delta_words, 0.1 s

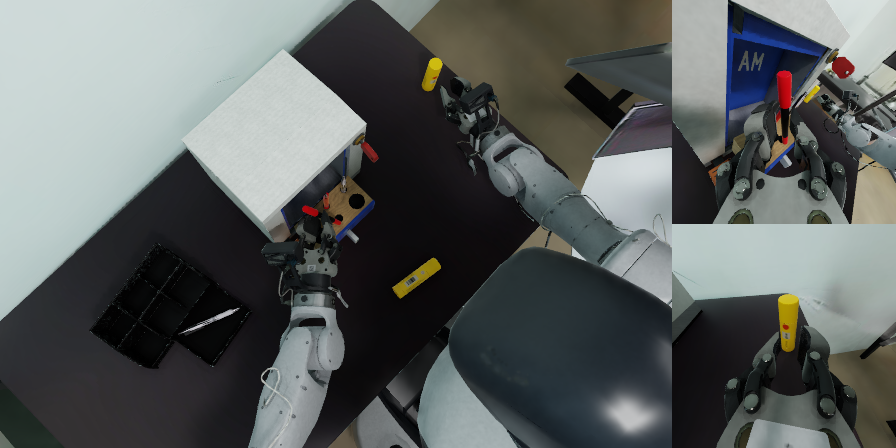R 249 1250 558, -57 8 82, 82 1 57, 24. L -32 1120 231, 4 8 100, 89 -45 0, 13. Camera 1334, 0 98 19, 100 0 0

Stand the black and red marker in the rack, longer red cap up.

R right 0 tipaway 0 open 1 L left 2 up 2 away 9 tipaway 0 close 6
